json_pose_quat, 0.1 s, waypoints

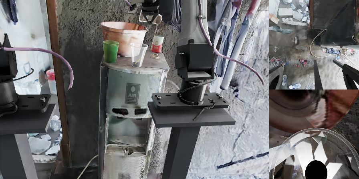R 486 -210 183, 49 -19 -85, 85 -9 52, 62. L 277 271 300, 47 -2 -88, 0 -100 2, 90. Camera -412 0 279, 87 -16 -46, -15 -99 7
{"right": {"position": [0.486, -0.210, 0.183], "rotation": [0.243, 0.727, 0.629, 0.130], "gripper": 0.062}, "left": {"position": [0.277, 0.271, 0.300], "rotation": [0.009, 0.970, 0.002, 0.244], "gripper": 0.090}}

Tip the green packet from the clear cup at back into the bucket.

{"right": {"position": [0.473, -0.202, 0.184], "rotation": [0.133, 0.760, 0.591, 0.235], "gripper": 0.056}}
